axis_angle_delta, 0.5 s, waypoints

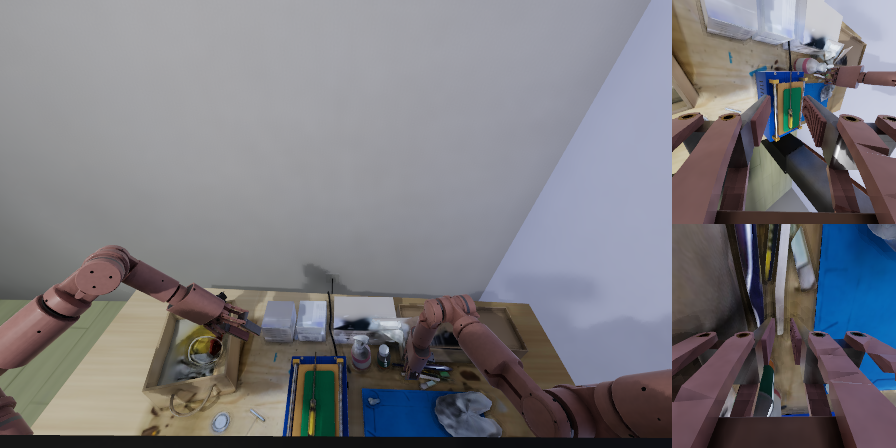R 405 -221 27, -1 1 -100, -100 7 1, 17. L 394 213 284, 0 -61 -79, 1 -79 61, 36. Base. Camera 57 -1 908, 77 0 -64, 0 -100 0

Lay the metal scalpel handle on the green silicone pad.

right position: 0.3 -0.1 -1.1; rotation: -0.01 -0.01 -1.00 1.5; gripper: 0.0
left position: 0.0 0.0 0.0; gripper: 3.5
base: 0.0 0.0 0.0
